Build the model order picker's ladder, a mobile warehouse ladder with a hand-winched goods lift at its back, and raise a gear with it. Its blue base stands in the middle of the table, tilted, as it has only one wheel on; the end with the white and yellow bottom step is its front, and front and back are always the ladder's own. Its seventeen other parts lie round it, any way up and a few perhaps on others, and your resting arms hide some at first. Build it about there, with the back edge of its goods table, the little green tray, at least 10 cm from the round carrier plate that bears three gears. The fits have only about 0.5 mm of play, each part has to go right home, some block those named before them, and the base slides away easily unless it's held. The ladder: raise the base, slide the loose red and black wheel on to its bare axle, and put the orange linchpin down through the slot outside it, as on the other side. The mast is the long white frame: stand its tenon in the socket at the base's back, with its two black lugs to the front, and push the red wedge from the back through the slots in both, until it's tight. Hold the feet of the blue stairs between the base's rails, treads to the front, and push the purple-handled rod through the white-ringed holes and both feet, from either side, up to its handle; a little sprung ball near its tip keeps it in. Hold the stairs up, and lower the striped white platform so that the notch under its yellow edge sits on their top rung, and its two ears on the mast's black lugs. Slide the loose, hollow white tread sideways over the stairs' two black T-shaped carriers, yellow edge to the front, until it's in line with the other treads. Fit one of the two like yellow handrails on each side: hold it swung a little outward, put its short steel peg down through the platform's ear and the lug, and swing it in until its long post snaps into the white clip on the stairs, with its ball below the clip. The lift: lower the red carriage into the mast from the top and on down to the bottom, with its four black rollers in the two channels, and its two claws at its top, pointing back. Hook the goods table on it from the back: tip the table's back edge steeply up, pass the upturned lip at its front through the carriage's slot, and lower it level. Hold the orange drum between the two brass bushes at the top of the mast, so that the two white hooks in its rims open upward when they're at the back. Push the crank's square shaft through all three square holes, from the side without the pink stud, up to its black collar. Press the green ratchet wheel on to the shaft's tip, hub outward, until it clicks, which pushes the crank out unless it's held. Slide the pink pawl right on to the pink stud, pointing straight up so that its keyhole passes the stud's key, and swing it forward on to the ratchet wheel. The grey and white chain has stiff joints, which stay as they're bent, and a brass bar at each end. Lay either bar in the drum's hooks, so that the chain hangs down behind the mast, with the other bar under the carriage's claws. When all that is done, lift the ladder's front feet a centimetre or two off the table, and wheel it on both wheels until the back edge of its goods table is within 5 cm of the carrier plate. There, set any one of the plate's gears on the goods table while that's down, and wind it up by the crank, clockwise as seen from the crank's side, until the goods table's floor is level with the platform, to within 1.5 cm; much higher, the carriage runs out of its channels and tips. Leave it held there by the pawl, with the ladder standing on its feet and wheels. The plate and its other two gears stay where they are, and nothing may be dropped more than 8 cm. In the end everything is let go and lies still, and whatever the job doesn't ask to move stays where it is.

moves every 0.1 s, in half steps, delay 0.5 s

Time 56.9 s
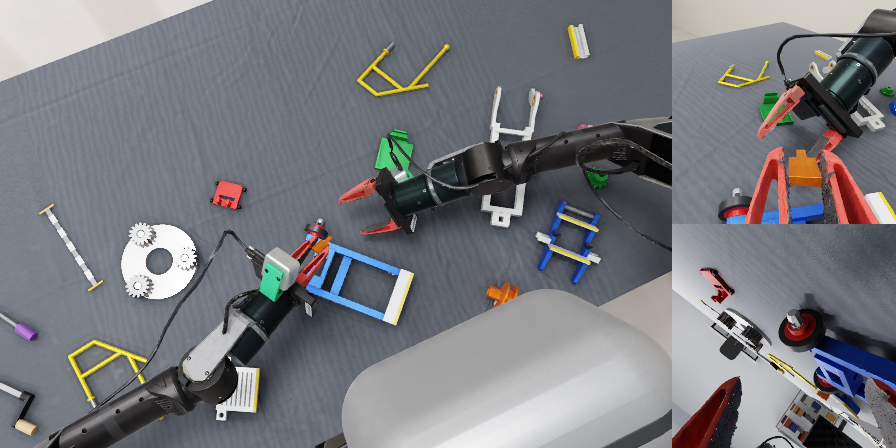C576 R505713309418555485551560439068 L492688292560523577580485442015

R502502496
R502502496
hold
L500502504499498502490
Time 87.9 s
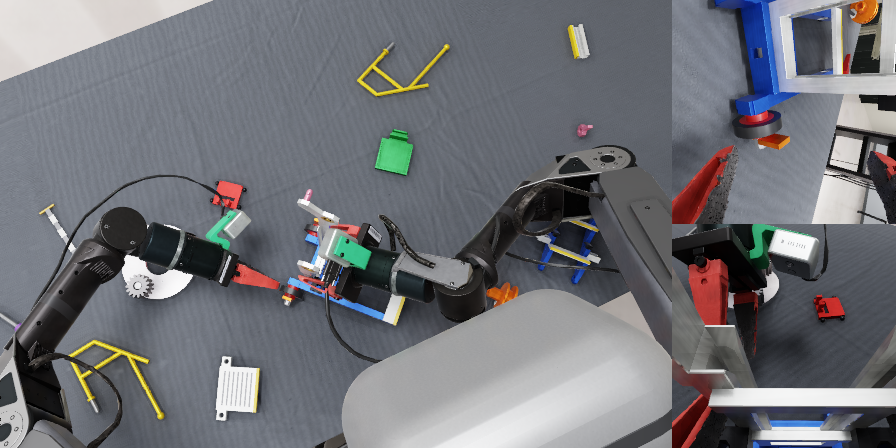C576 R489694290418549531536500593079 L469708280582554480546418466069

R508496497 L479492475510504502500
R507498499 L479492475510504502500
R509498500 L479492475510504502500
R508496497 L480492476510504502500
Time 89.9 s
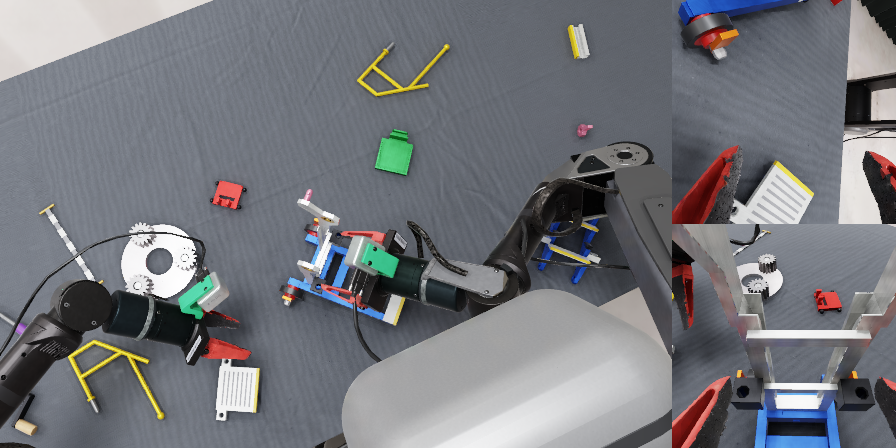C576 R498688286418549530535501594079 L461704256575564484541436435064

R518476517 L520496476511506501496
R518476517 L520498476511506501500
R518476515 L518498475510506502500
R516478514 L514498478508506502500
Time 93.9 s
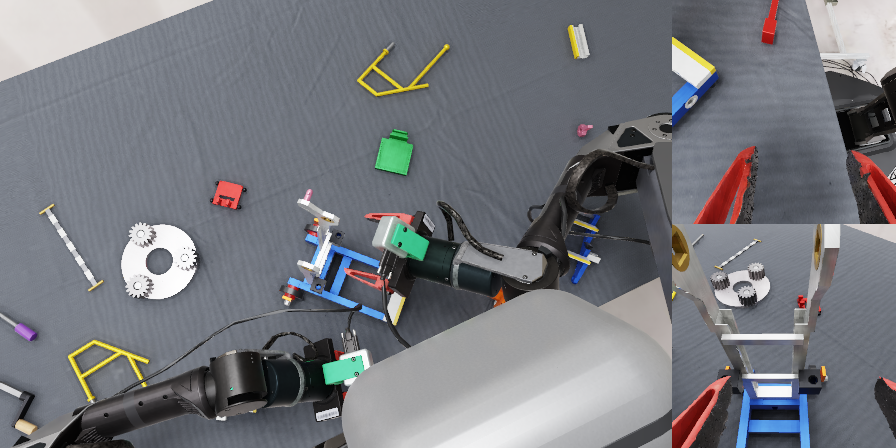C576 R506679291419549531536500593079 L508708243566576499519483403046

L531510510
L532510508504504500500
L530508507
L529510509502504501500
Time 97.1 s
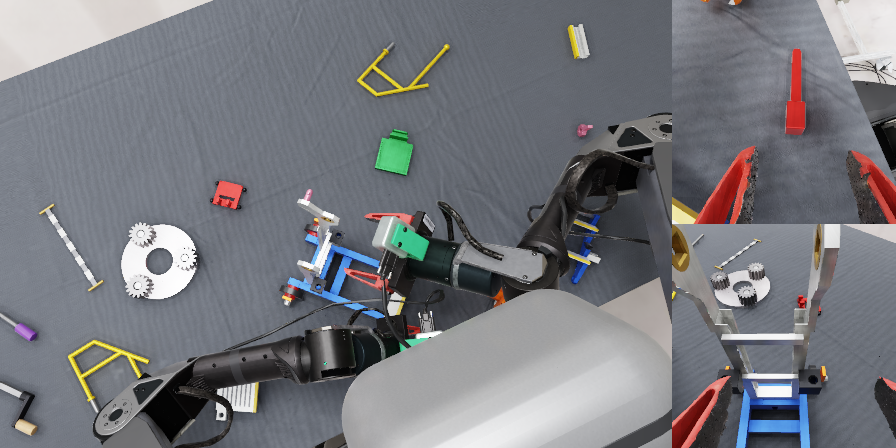C576 R506679291419549531536500593079 L534720253565576503511495401046

L505504502502500501500
L504504502
hold
hold
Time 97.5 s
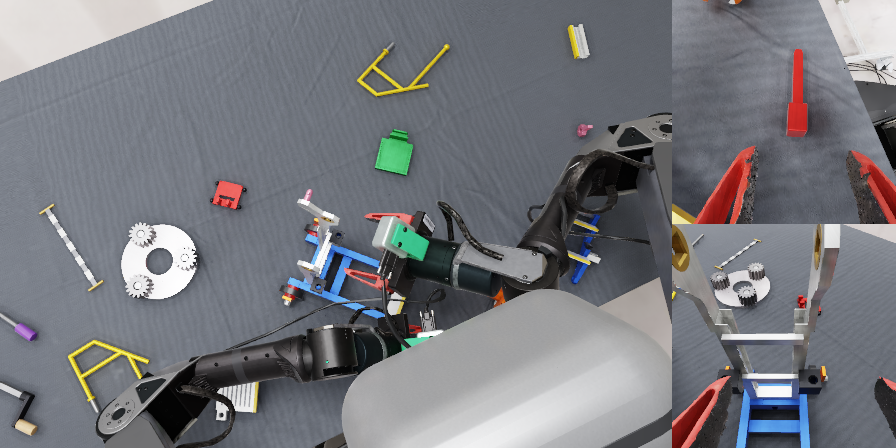C576 R506679291419549531536500593079 L535721254564576503511495401046

hold
hold
L506508501
L513514501
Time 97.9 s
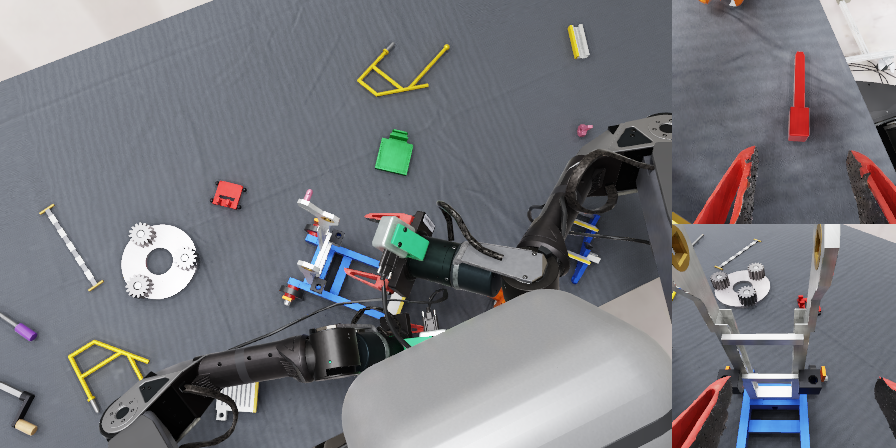C576 R506679291419549531536500593079 L536721254564576503511495401046

L515514500
L513512500
L513512501500502500500
L511512501
L511510501
L507506499
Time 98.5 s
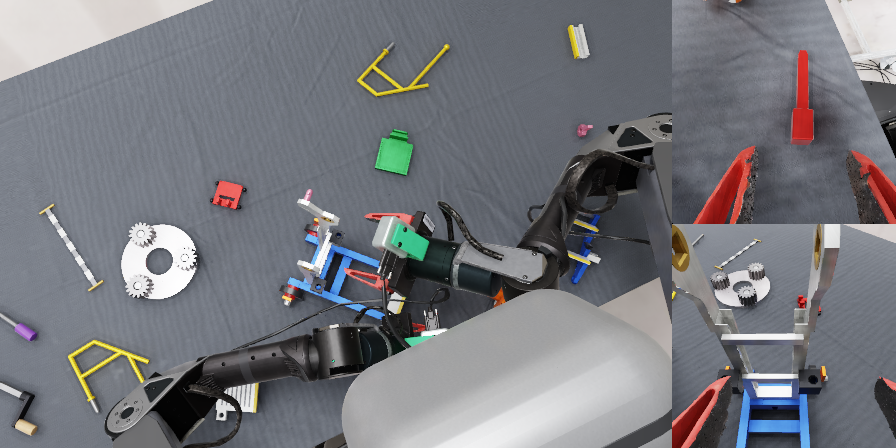C576 R506679291419549531536500593079 L537723255564577504511496401046

L507506499
L506506501
L506508501
L506506501
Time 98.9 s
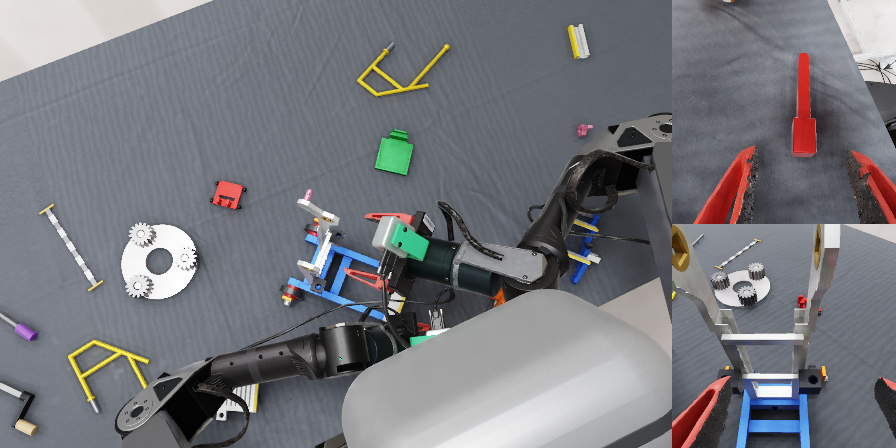C576 R506679291419549531536500593079 L539725255564577503510496401046

L507506499
L506504501
L504504500
L504504500
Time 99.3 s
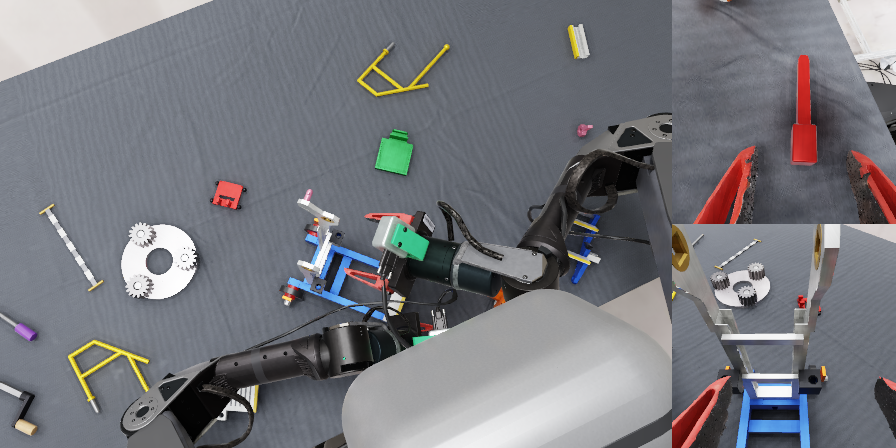C576 R506679291419549531536500593079 L540727255564577503510496401046

L504504500
L504504500
L503504499
L503504499
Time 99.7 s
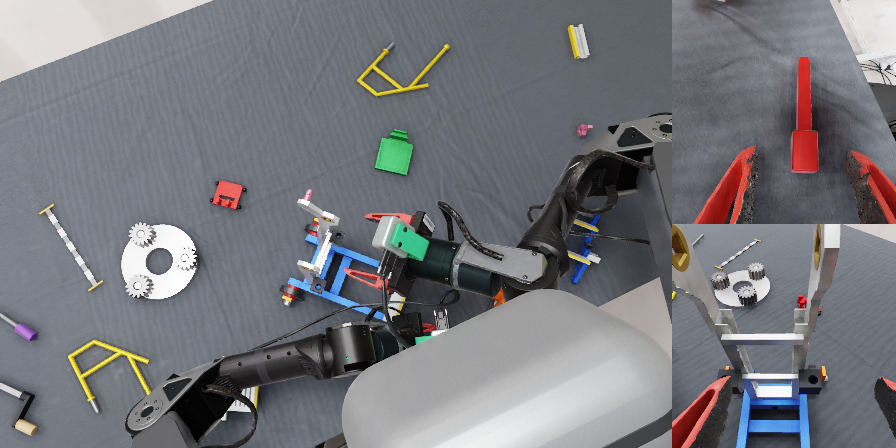C576 R506679291419549531536500593079 L541728255564577503510496401046

L504504500
L504504502
L504504500
L504504500
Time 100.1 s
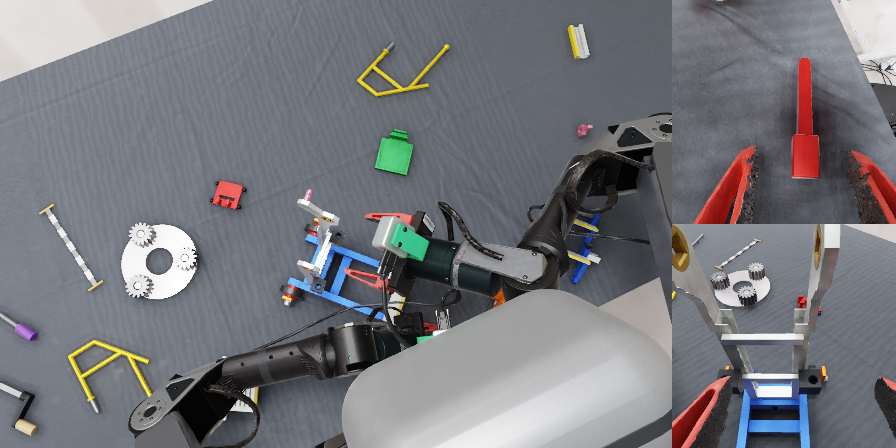C576 R506679291419549531536500593079 L542728255564577503510496401046

L504504500
hold
L500502500500500500460
L500500500500500500460
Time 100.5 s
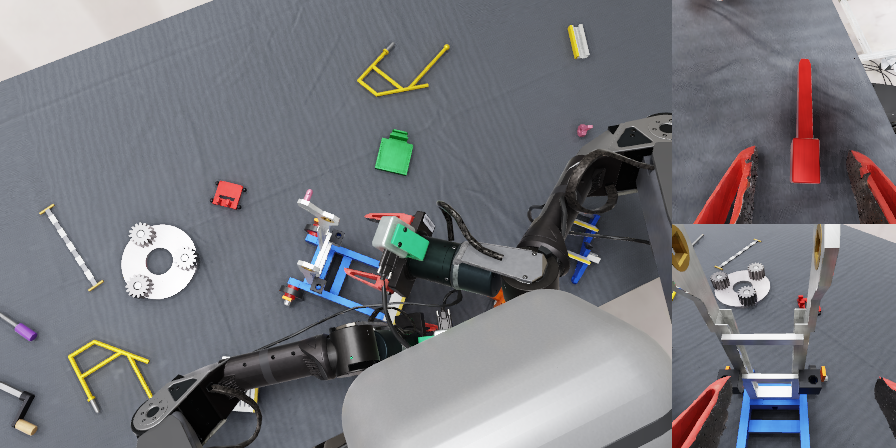C576 R506679291419549531536500593079 L542729255564577503510496401046

L500500500500500500470
L500500500500500500487
L500500500500500500488
L500500500500500500488
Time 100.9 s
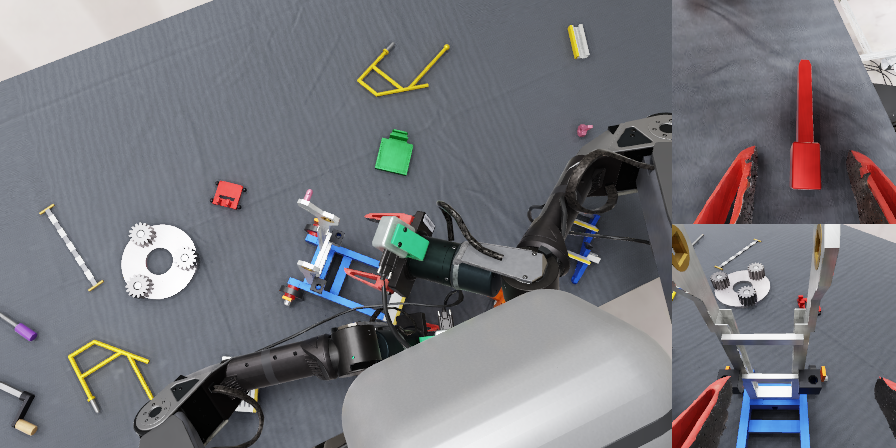C576 R506679291419549531536500593079 L543730255564577503510496401031

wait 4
R506512501499500497500 L500490500
R511522501498500495500 L499480502
R514530502497502492500 L499474502
R515536500495502491500 L498470504
R514532502495502491500 L499472502
R514532502497502492474 L495478502
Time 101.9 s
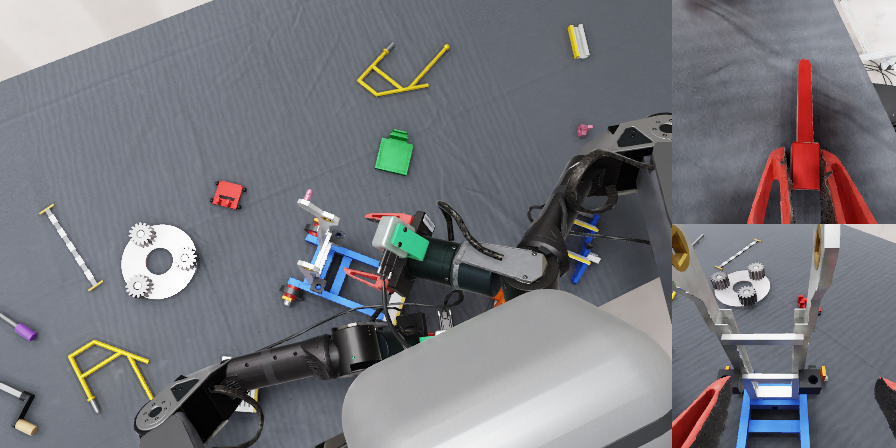C576 R506679291418549531536500593079 L543730255564577503510496401014

R514532502499502493474 L492482498
R516536499496502494486 L486484496503502499490
R515534500496500494500 L485486495
R515534500499500493500 L481488498
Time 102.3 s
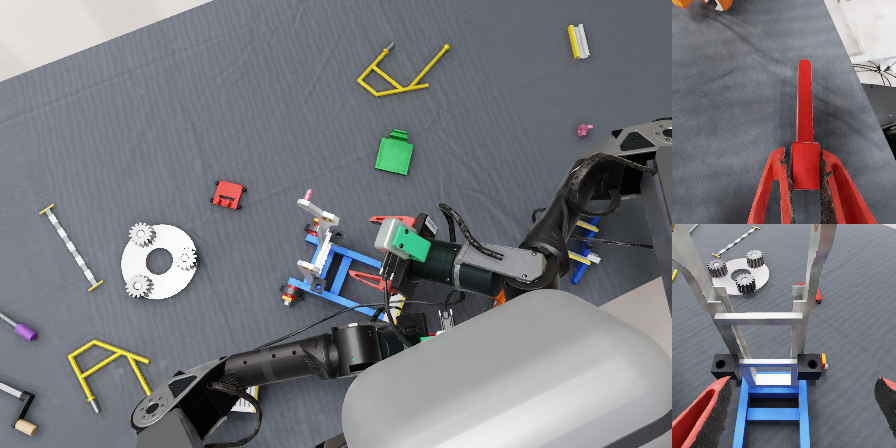C576 R508684290421553530536501593079 L543726255564577503510496401014

R516534503499502493500 L483486499500502500490
R515534500496502494500 L484484497
R511524501 L488488501
R511524501498502495488 L484490497
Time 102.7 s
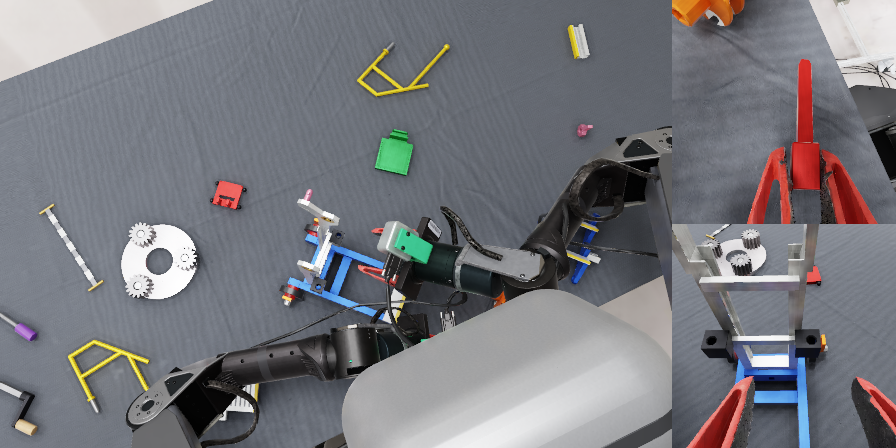C576 R511690290423557529536501593054 L542723254564576503509496400014

R509528500498500495488 L476488495501504498490
R511532501499500493493 L468486494
R513534501499502493500 L464488497
R513532500498502495500 L465488495502502501490
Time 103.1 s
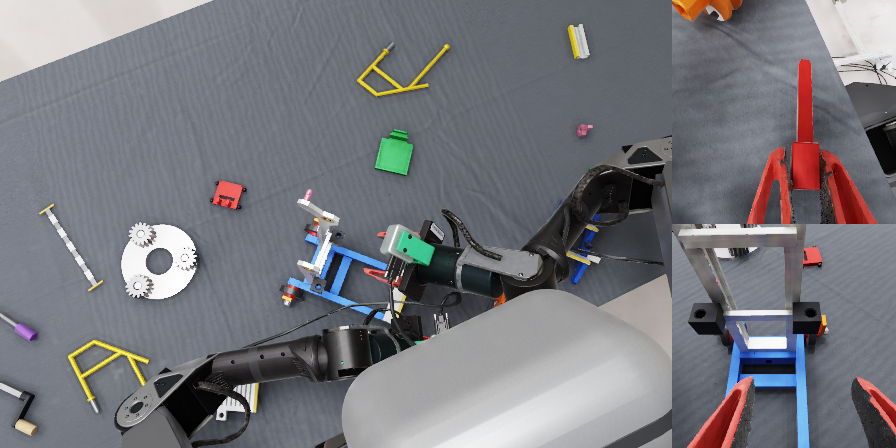C576 R513695290425560529536501593054 L539721253564577502508496400014

R513532500496500494500 L468486494
R513532500497500492500 L468486494503504499490
R513534501499500493500 L468486494
R507532499 L464490497
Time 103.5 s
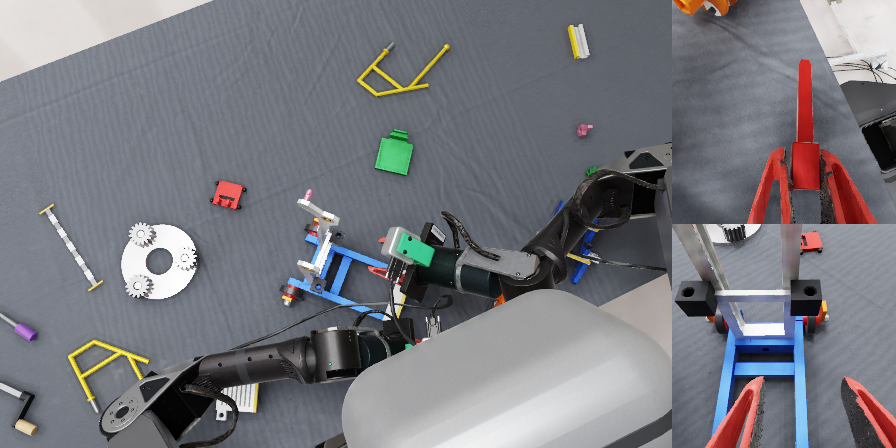C576 R515699290427563528536500593042 L535719252565576501506496400014

R506528501498502495500 L466490498500502500490
R504526502 L466490498
R503526499497500497500 L466490498502502501490
R503528499 L466490498
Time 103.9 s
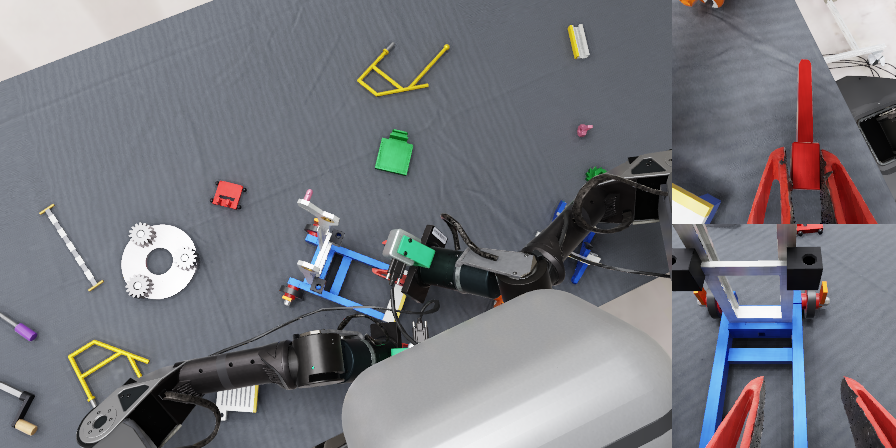C576 R516704290429565527536500593042 L529717250566576500504497400014

R503524499498500495500 L466490498500502500490
R503526499498500495500 L464488497500504500490
R503526499 L466488498
R498524499499500497500 L465490499503502499490
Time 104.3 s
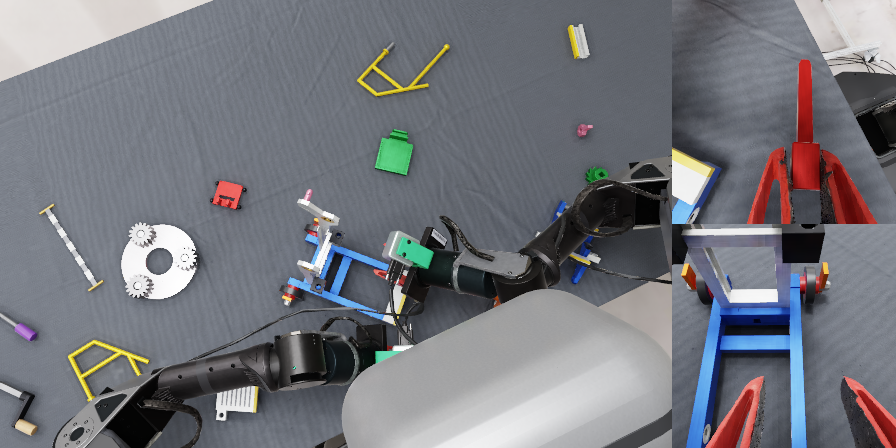C576 R517709290431567527536500593042 L524716249566576499502497400014

R496520500 L466492498
R493518501 L463492499
R494518499499498497500 L465492499500502500490
R494520499 L465492499
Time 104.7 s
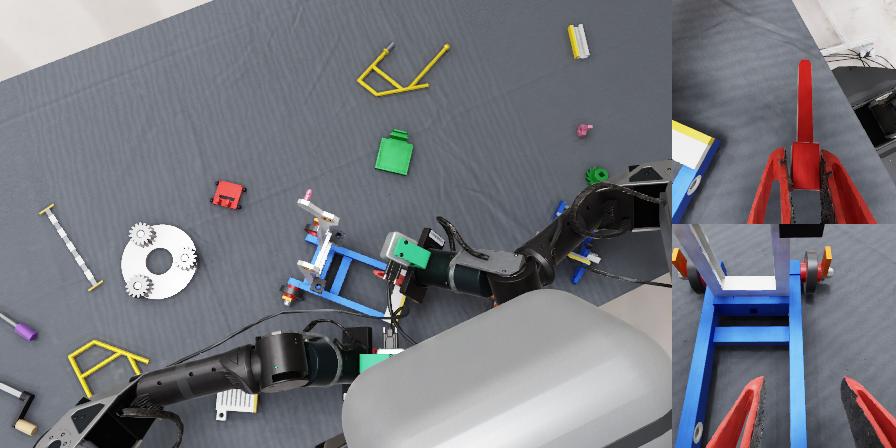C576 R517713290432569526536500593042 L518714247566575497499496400014

R494518499 L464492501
R494518499 L463492503500502500490
R494518499 L463492503
R495512498 L475496506
